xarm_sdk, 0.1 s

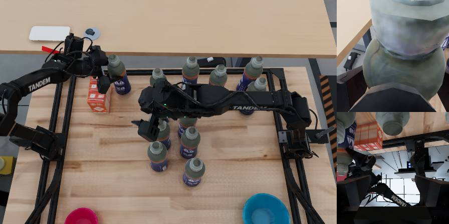R 56 100 284, 23 78 -58, -96 29 0, 79. L 284 207 164, 26 -81 -52, -95 -30 0, 64. Camera -293 4 1018, 42 1 -91, -1 -100 -1
right.set_servo_cartesian([55.7, 100.2, 284.0, 179.9, 54.5, -106.7])
right.set_gripper_position(842)
left.set_servo_cartesian([283.7, 206.9, 163.7, 179.9, -58.3, -72.2])
left.set_gripper_position(682)

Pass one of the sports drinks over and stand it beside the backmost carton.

right.set_servo_cartesian([-15.4, 53.3, 258.6, 179.8, 48.5, -102.2])
right.set_gripper_position(847)
left.set_gripper_position(247)
